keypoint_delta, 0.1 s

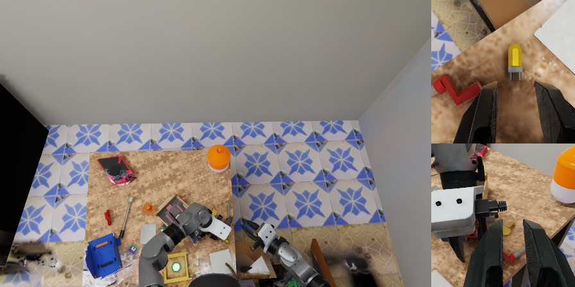R 109 979 188, -74 26 62, 65 2 76, 14. L 33 1108 173, 44 86 -27, -53 0 -85, 26. Camera 1146, 1 90 44, 100 -2 0

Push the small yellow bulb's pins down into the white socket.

R500500500503501503497500497 L504505496497502501497503501
